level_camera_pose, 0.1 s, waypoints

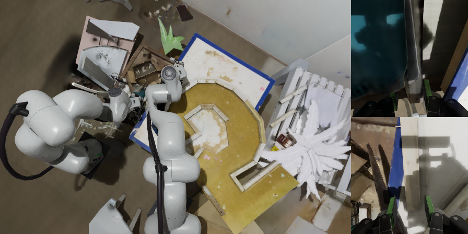R -25 1239 331, 1 99 17, 95 4 -32, 46. L -274 1325 94, 11 94 -33, 88 -24 -40, 42. Camera 1359, 0 100 8, 100 0 0
R494810333501599517595504468046 L431831274511594467588476460042

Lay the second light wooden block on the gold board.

R495811334505599516595500468046 L432831273511594467588476459042
